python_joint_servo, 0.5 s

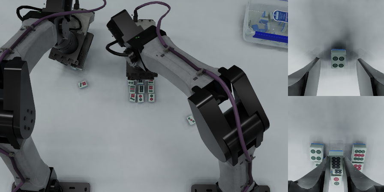R joints 37 114 81 -43 9 36, 323 6 34, 29 3 -96, 1 -100 -3, 16. L joints -4 111 74 -39 4 15, 368 200 18, 22 -9 -97, -34 -94 1, 45. Camera -10 -15 860, 32 1 -95, 2 -100 -1
right.servo_j([0.643, 1.987, 1.419, -0.742, 0.155, 0.624])
right.gripper.move(0.016)
left.servo_j([-0.070, 1.941, 1.286, -0.685, 0.077, 0.262])
left.gripper.move(0.045)

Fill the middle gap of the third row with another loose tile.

right.servo_j([0.643, 1.994, 1.421, -0.739, 0.157, 0.630])
right.gripper.move(0.009)
left.servo_j([-0.079, 1.939, 1.287, -0.669, 0.070, 0.275])
